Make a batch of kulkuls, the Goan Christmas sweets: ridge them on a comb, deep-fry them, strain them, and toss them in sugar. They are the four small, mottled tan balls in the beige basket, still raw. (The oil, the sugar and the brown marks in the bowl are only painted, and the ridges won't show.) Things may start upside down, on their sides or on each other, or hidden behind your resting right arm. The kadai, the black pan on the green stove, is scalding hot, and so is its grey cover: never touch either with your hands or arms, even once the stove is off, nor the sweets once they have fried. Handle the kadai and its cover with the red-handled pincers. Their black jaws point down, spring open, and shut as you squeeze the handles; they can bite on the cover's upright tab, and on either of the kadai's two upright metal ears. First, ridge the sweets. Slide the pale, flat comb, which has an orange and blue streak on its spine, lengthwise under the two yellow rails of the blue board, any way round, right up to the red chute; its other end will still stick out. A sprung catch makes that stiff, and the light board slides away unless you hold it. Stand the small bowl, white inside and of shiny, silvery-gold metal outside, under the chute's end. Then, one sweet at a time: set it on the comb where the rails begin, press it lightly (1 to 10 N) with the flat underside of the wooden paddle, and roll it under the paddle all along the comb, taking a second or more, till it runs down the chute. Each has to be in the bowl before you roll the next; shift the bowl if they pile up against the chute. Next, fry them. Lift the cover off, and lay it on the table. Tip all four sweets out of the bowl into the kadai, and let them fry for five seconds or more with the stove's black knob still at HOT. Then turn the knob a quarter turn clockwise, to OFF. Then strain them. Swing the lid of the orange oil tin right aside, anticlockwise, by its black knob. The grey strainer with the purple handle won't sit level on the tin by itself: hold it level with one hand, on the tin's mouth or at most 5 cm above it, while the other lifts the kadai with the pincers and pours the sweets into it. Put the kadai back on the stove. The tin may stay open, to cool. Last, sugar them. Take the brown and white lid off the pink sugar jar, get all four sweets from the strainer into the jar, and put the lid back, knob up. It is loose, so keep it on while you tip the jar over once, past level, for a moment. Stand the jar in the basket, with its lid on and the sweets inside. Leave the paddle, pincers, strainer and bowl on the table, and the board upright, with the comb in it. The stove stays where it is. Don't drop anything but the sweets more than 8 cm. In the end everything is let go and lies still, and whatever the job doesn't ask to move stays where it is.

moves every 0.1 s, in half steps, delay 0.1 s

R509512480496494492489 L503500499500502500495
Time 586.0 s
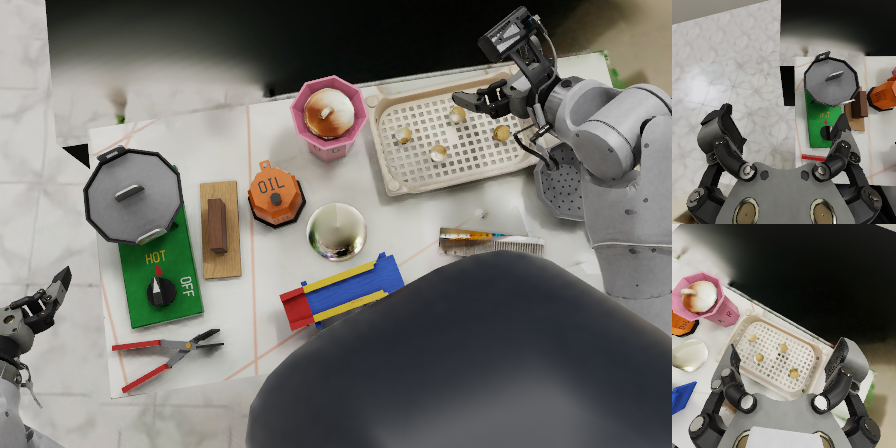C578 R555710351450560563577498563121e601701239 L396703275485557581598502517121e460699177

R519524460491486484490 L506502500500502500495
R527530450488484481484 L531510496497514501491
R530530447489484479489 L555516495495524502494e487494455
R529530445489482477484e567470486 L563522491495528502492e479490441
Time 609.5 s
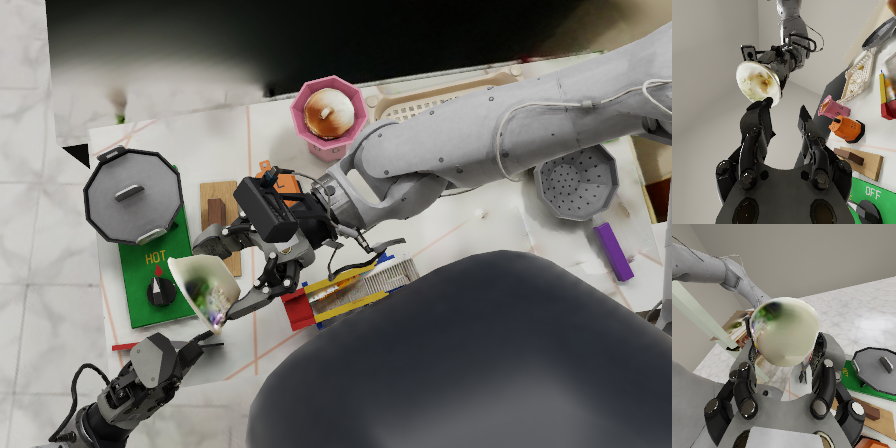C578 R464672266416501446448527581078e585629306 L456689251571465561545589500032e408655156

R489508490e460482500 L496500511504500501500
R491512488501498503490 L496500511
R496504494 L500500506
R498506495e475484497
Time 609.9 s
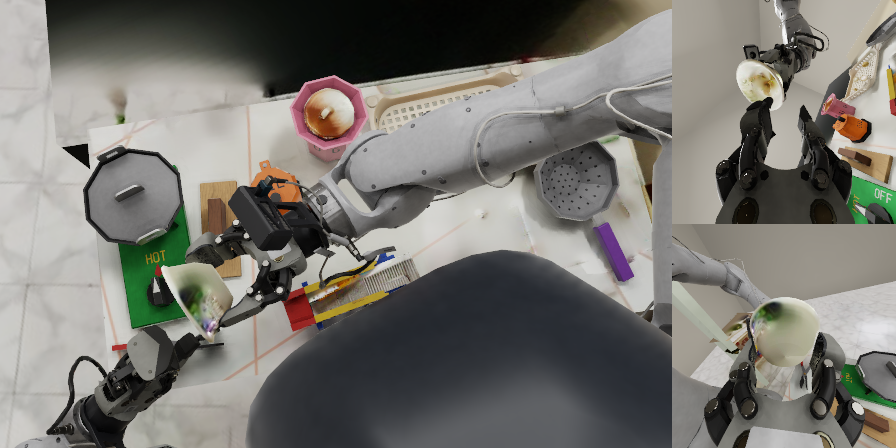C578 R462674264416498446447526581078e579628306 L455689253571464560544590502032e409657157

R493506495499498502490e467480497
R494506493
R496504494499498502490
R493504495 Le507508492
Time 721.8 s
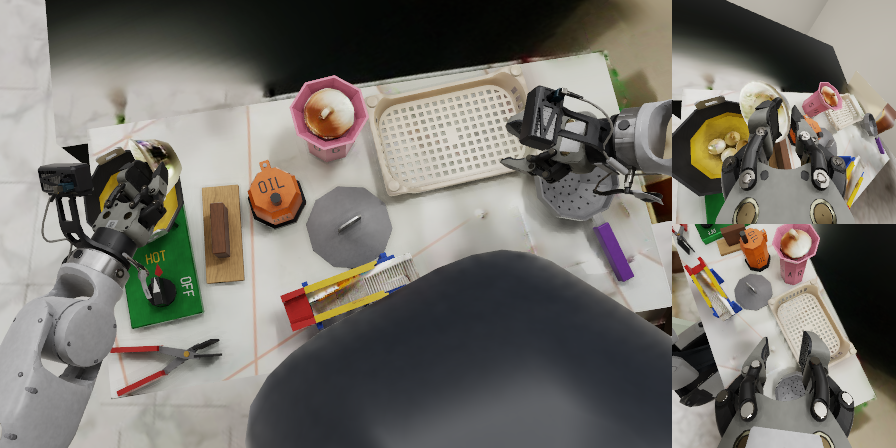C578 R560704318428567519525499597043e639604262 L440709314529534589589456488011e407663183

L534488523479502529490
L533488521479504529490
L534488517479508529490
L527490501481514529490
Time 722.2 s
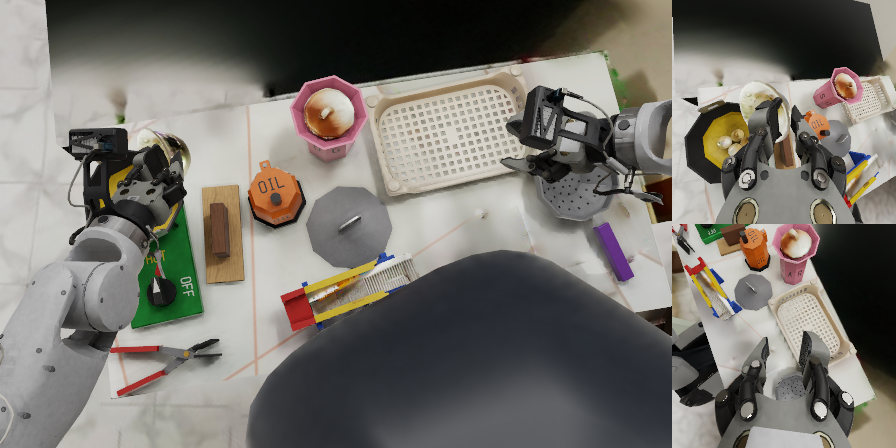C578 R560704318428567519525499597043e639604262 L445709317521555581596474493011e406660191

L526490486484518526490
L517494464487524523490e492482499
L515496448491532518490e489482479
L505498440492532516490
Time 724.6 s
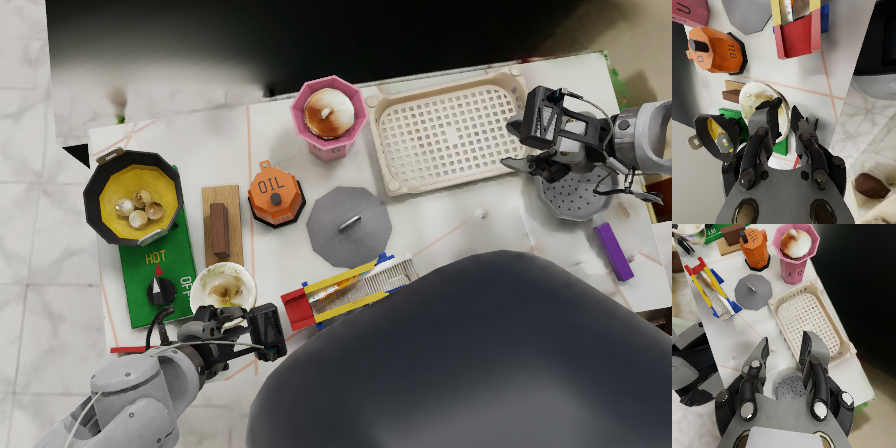C578 R560704318428567519525499597043e639604262 L464732260529586542518538409011e402649174

L509534482499506504490
L504536489501506504490e508522495
L505536485501504503490e508522495
L503524491
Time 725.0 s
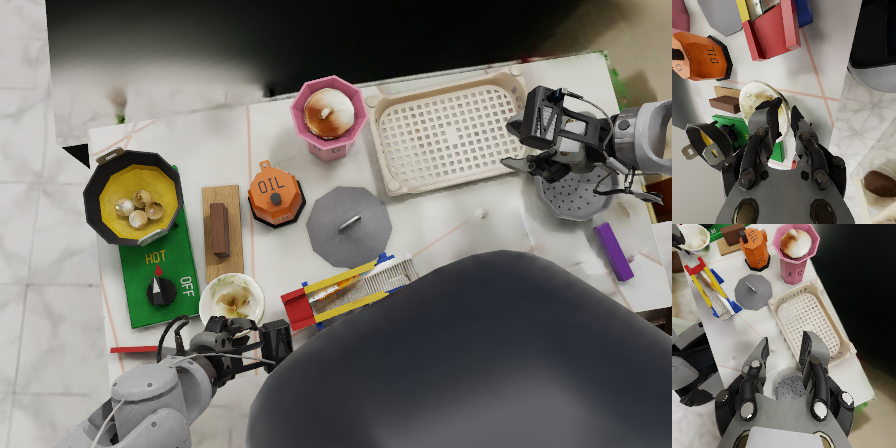C578 R560704318428567519525499597043e639604262 L465740257527587541512540409011e403653174

L502520494
L503520497500502500490
L501518496
L501516496
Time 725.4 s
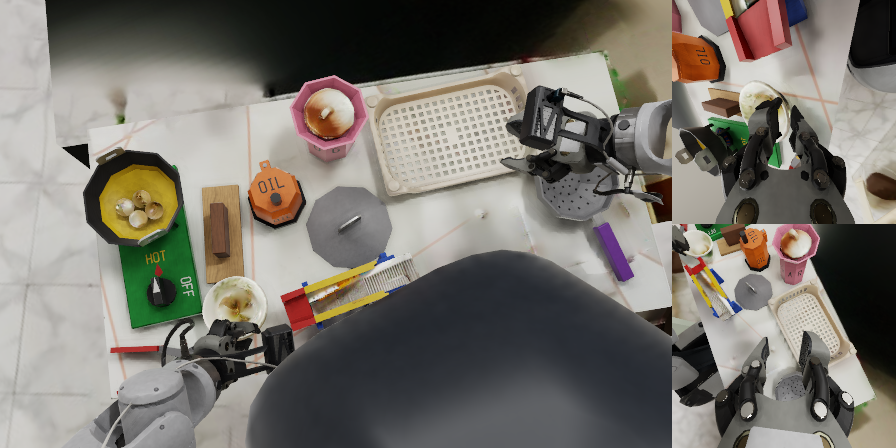C578 R560704318428567519525499597043e639604262 L465743256527587542511540409011e403655174

L501516498
L501516496
L501518496
L501516492497500501527
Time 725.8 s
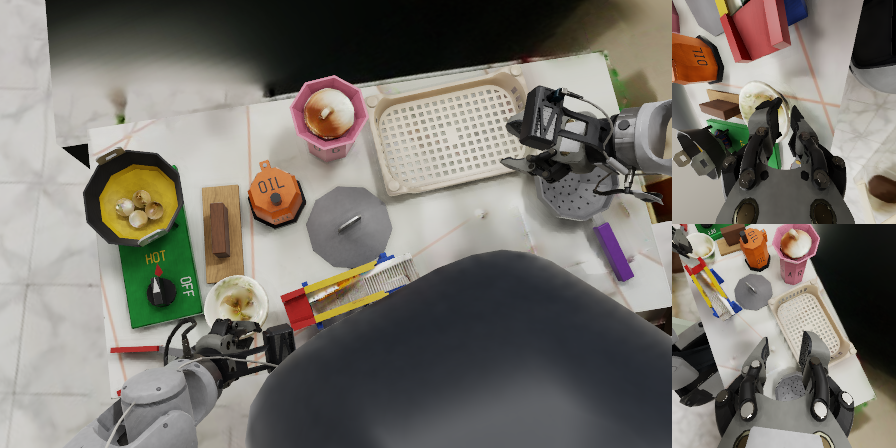C578 R560704318428567519525499597043e639604262 L466745257528586543511541410011e404656175

L498512489496500501527
L498506493497500501521
L499502497499500502505
hold
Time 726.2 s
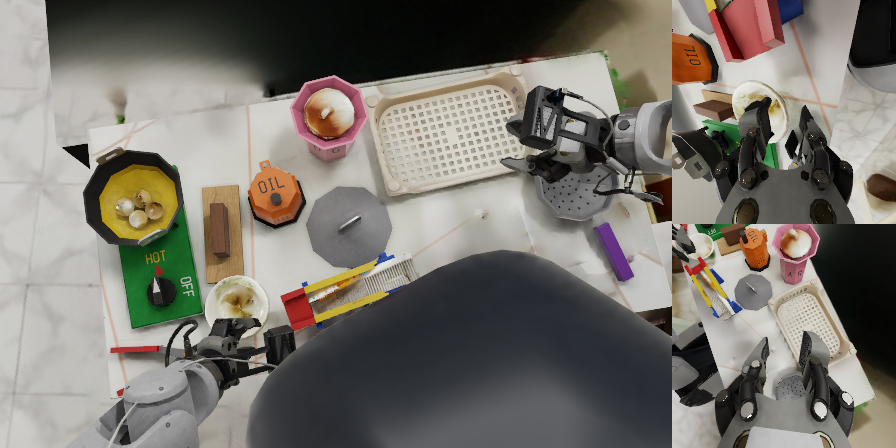C578 R560704318428567519525499597043e639604262 L465747256527587541511540409037e404656175

hold
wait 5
R518510492500508500500 L501486492
R536522483498516499500 L503468486
R549532471497520497500 L494454487501494496500
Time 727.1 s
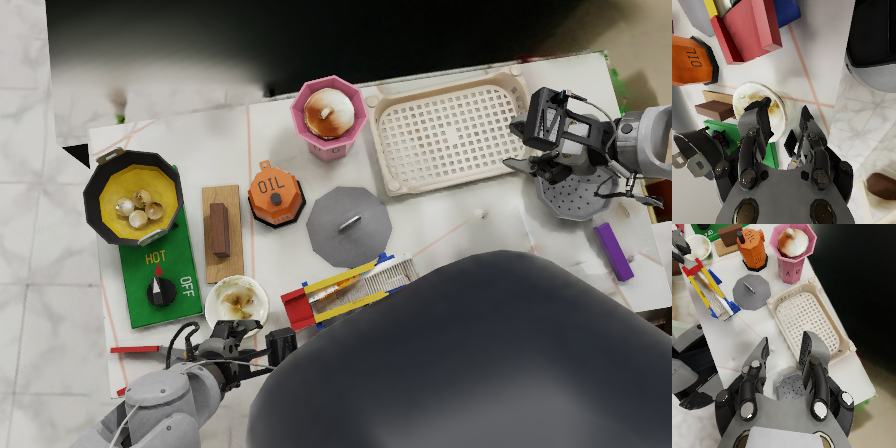C578 R562705317429567522529499596043e639603262 L466745255527587541510540409037e404655174

R551534470499520497500 L488446493503488492500
R552534468498520499500 L476452502506478489500
R551536470498522499500 L471460511507472488500
R552536468499522497500 L468474512505468485500
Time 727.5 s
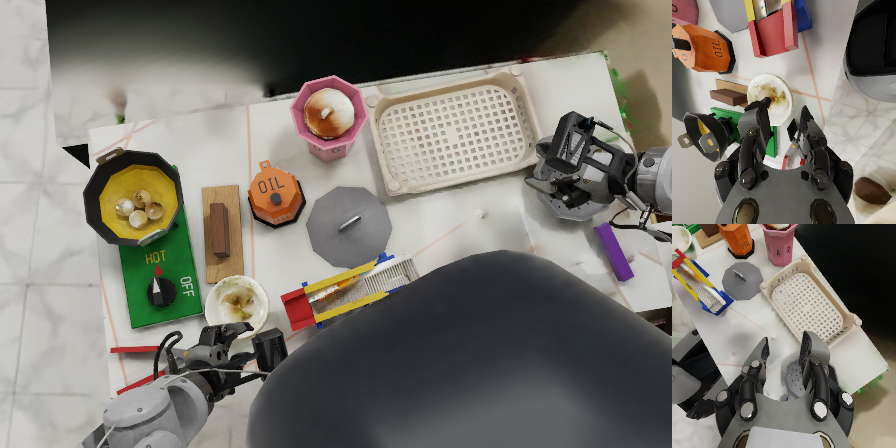C578 R572711313433567532543499590043e638600260 L464735254528584546523541412037e402649168

R553536466496520499500 L469480516508466484500
R553536466496520499500 L467486514506466483500
R554538469498522499500 L467488514506466483500
R550538467498522499500 L465492515507466486500
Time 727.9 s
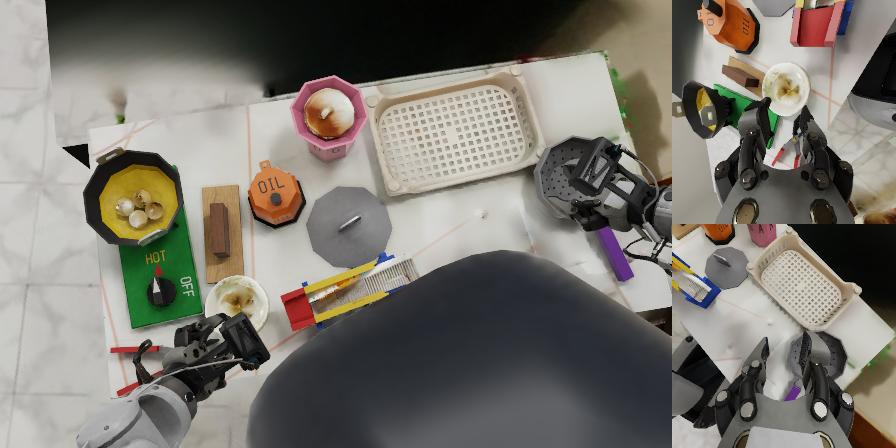C578 R583718307439567542556499583043e638600260 L458731257526578557549541423037e402645164

R553538466496522499500 L464498512505466485500
R552538468496522499500 L465500513506466483500
R552538468498522499500 L465500515506466483500
R550538467498522499500 L465502515506466483500
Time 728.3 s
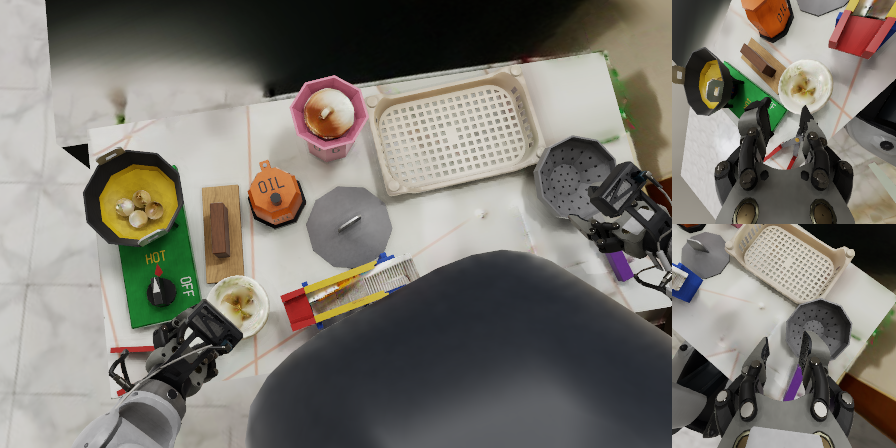C578 R594725301447568551569499573043e639604261 L452730261520571567571537440037e403643162

R553538466496522499500 L465502515506466483500
R550536467496520499500 L465504515506466483500
R550536469498520499500 L467502516506466483500
R542532473498518499500 L469506516506466483500
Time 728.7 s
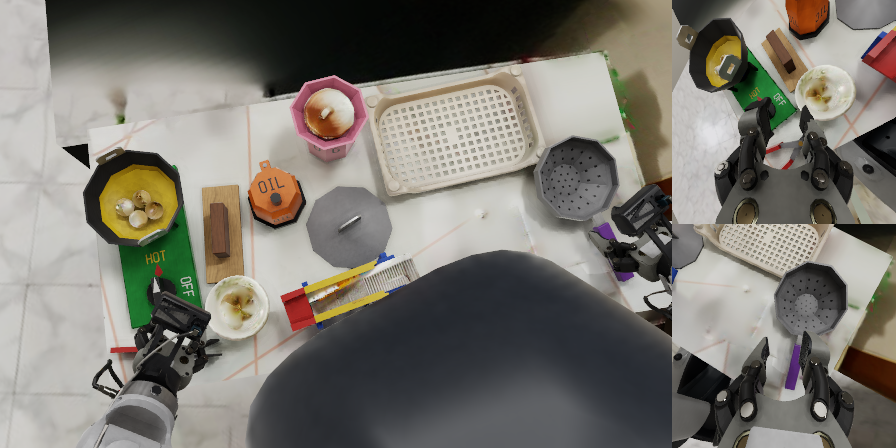C578 R604731296456568558579499561043e641609262 L446730264511566574588529462037e403645161

R535530474498514499500 L469508516508466484500e508526496
R528522481498512499500 L469510516508466484500e510530495
R525520484498510499500 L469514514506466483500
R519514488500508500500 L472514513505470485500
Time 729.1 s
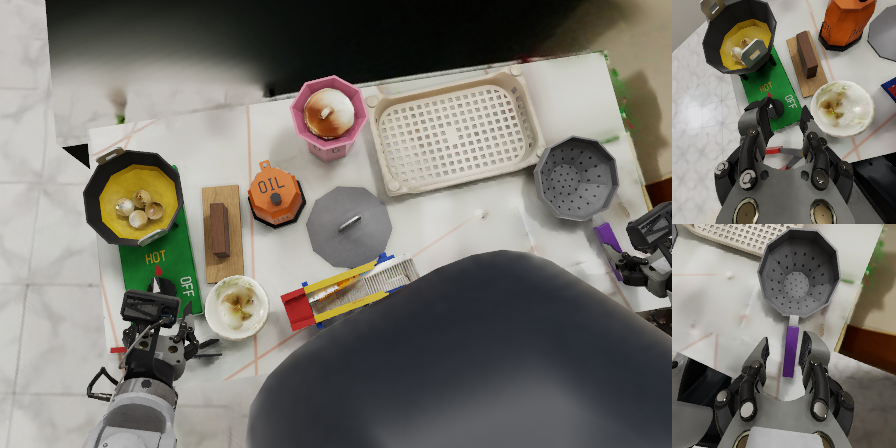C578 R611736292462569562585499553043e643615263 L439731268499561579597518487037e404649161

R517512487498506499500 L474514512505472487500
R512510490498506499500 L479512511504476489500
R512510491 L484510509503482491500
R510510491500504500500 L485508507505486493500
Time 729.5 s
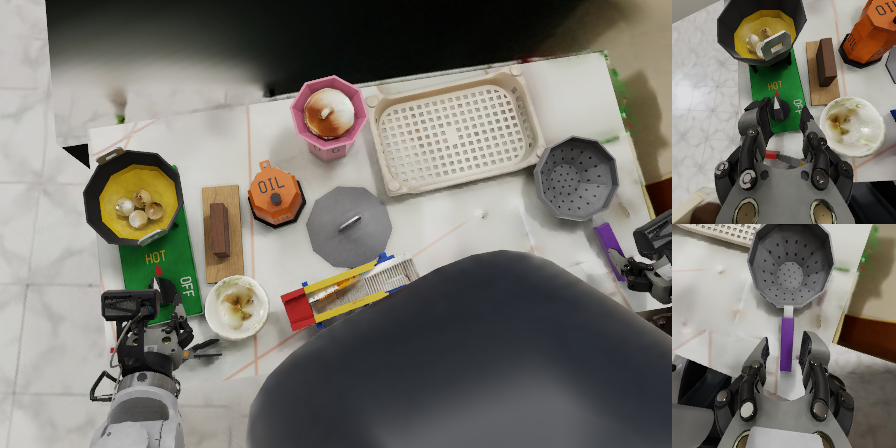C578 R614738290465569563587499549043e643617263 L435734270490559580599509506037e406654162

R512508491 L485508507504488495500
R507506494 L490506503501492496500
R508506496498504499500 L490504503501492496500
R510506495 L486506503501490496500
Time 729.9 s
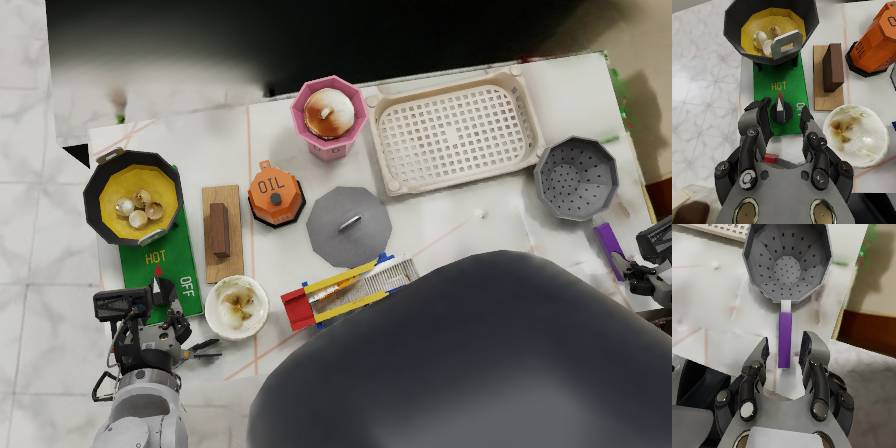C578 R616740289466569564588499547043e643619263 L433735271487558581599505513037e407656162

R507504494 L490504503501492498500
R503504497 L490504503501492496500
L488506504502490494500
L488504504501492498500
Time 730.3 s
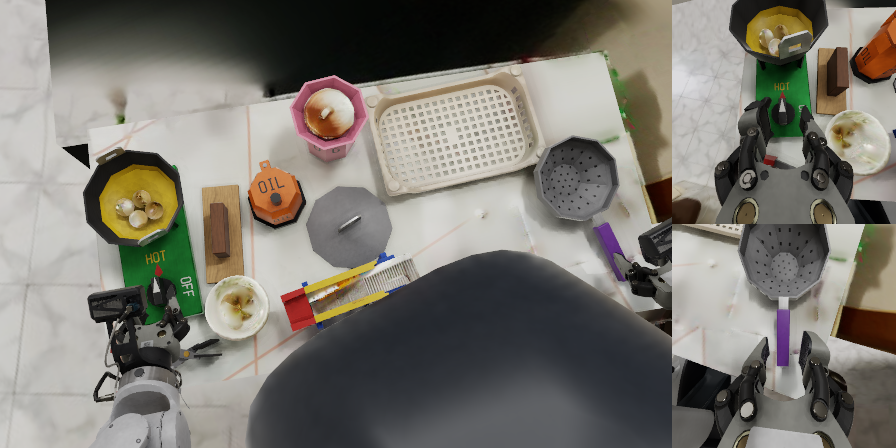C578 R617740288467569564589499546043e644619263 L432736272484557580598501519037e408658162

L495502502
hold
L496500501
L494500500
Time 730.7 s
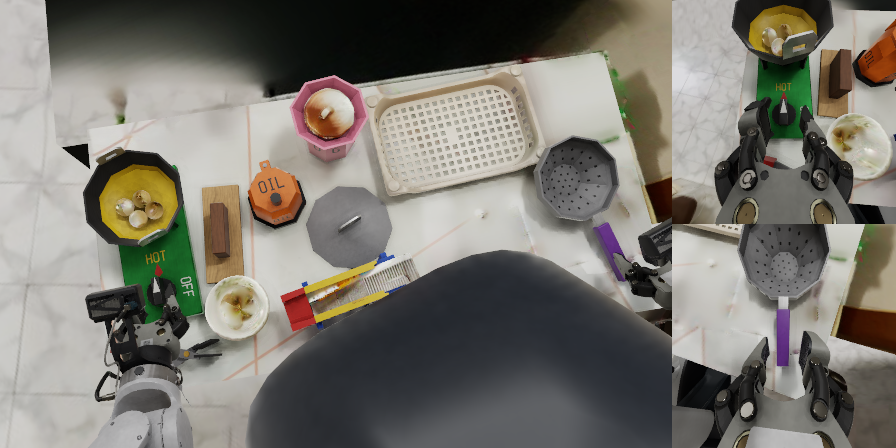C578 R617740288467569564589499546043e644619263 L432737272483557580598501521037e408659162

L496500501
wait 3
L496514505
L497524509
L499526508
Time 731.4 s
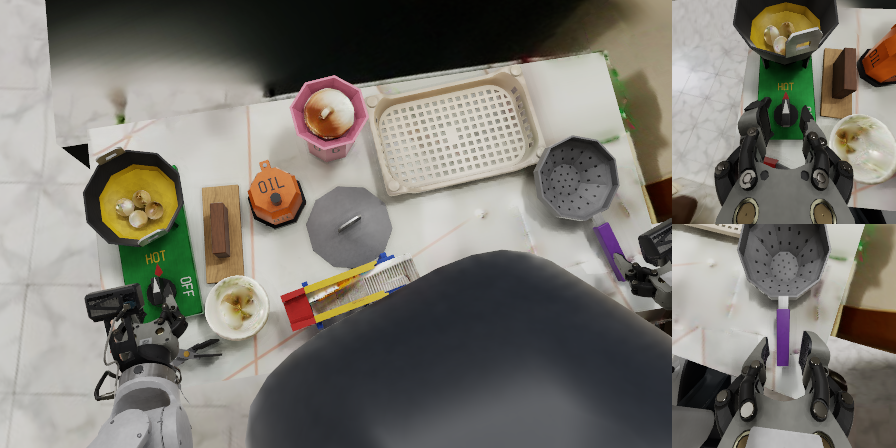C578 R617740288467569564589499546043e644619263 L431739272482557580598501522037e408660163

L500520506
L500518506
L502514507
L502512505
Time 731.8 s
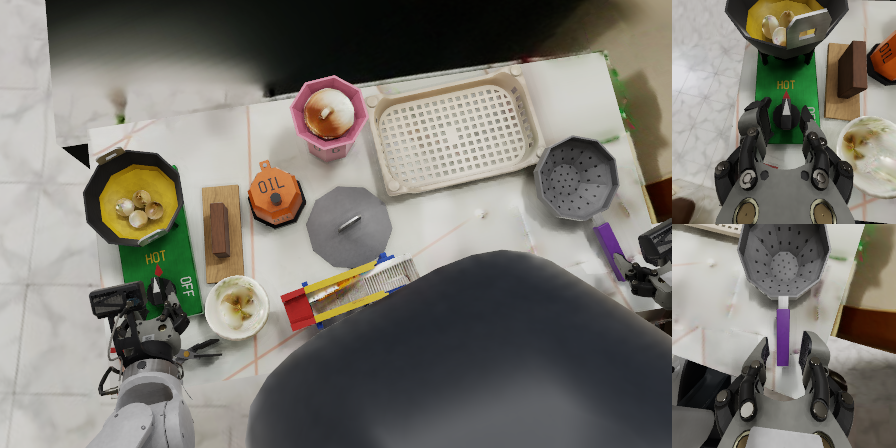C578 R617740288467569564589499546043e644619263 L430743274482557580598501522037e410663164

L501512504
L501510504
L501506503502502501464
L503500503503502499464
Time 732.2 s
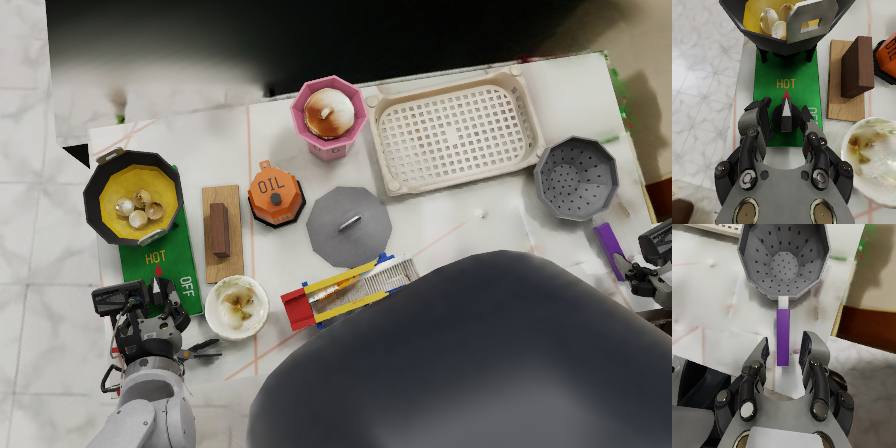C578 R617740288467569564589499546043e644619263 L430745274482557580598501521030e410665165

L504502499501500498477
L503502499498500499487
L503502499498500499487
L503502499500500500487
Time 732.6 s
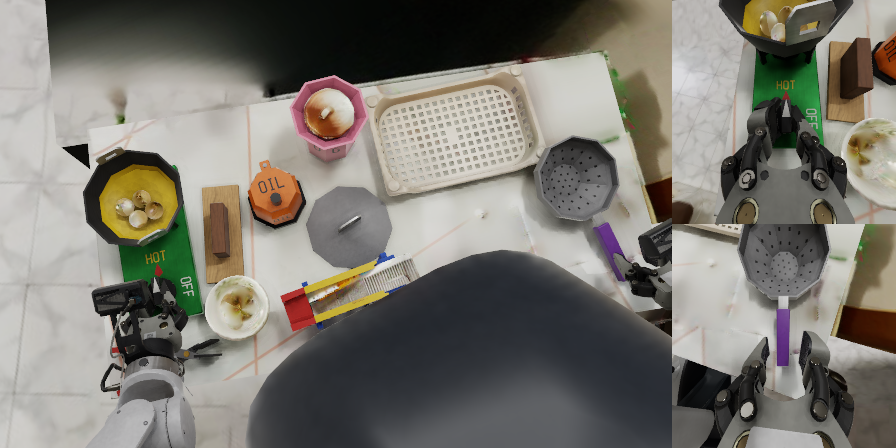C578 R617740288467569564589499546043e644619263 L430745275482557580598501521014e410664165

L504502499500516500490
L504502499501532498490
L503502497498538499490
L501502496497538501490
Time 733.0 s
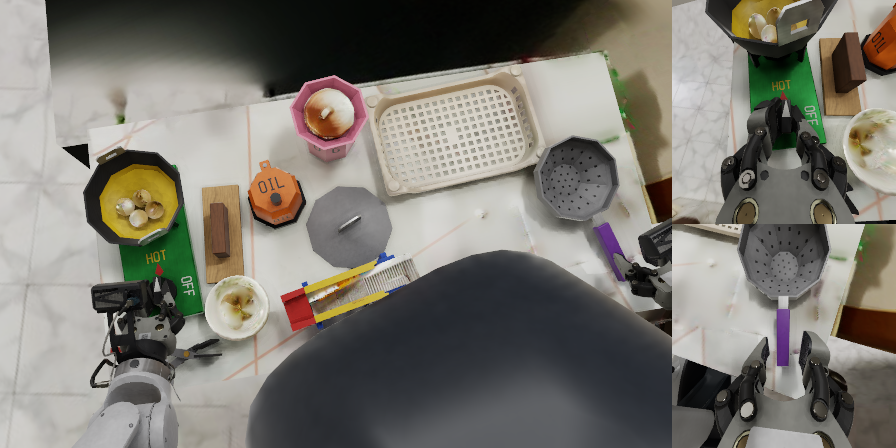C578 R617740288467569564589499546043e644619263 L431745275494556582600501506014e408661164

L501502496500538500490
L501502496500538500490
L501502496499538502490
L501502496499540502490
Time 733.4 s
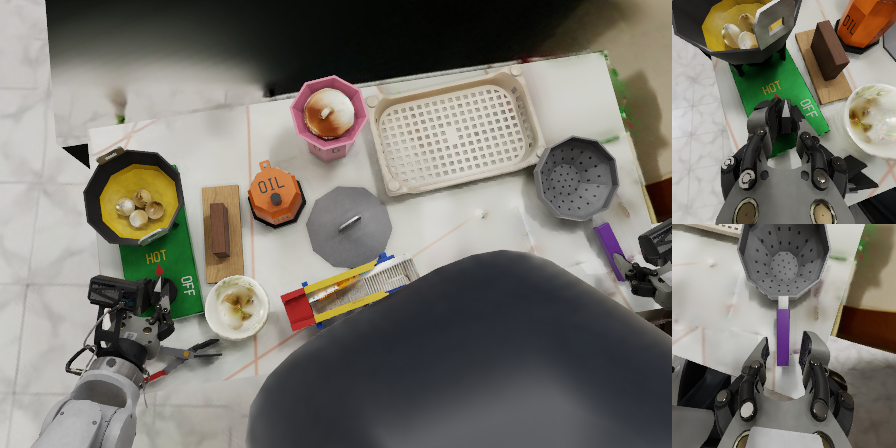C578 R617740288467569564589499546043e644619263 L431745275518557581597501478014e406657165

L501502496500540500490e500506511
L499502497500538500490e502512513
L498502499500536500490
L498502499500538500490
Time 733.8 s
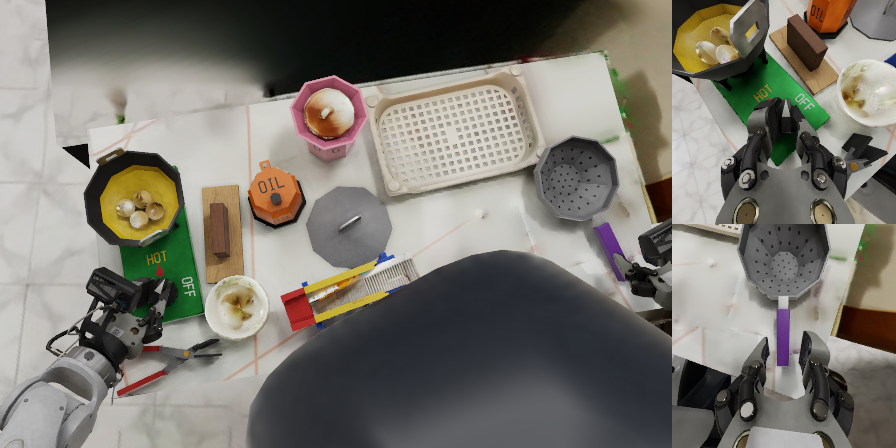C578 R617740288467569564589499546043e644619263 L432745274541556572587501450014e406658168

L498502499499538502490
L498502499499538502490
L499502497499538502490
L498502499498538499490
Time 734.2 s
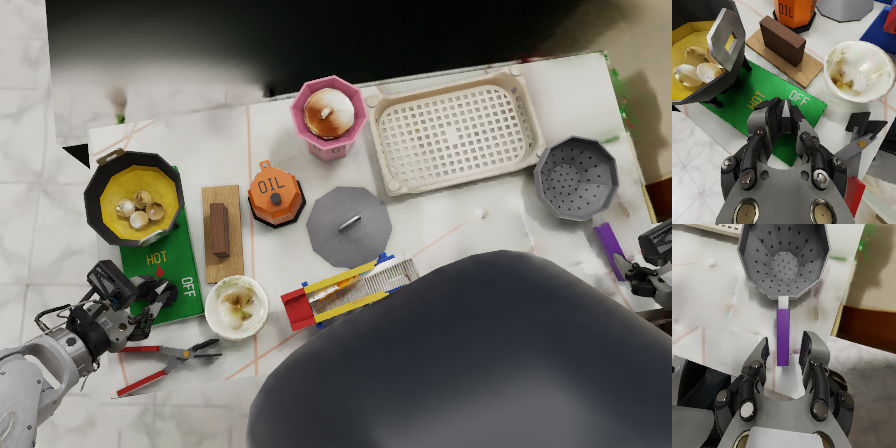C578 R617740288467569564589499546043e644619263 L432745274559557557569501427014e406660176

L498502499498538499490
L498502499499538502490
L498504499499538502490
L498504499499538502490
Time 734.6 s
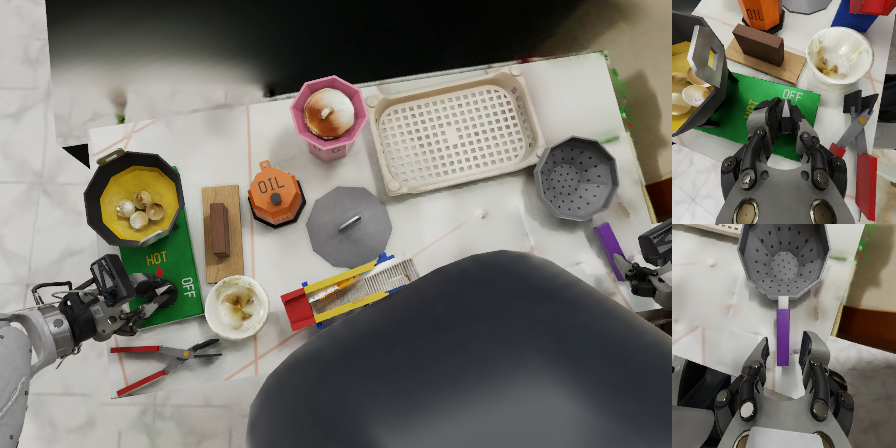C578 R617740288467569564589499546043e644619263 L433745273573556538545501411014e407662189

L498504499497536501490e513484592
L496504499497536501490e521484595
L496504499499522504490
L497504501499506504490
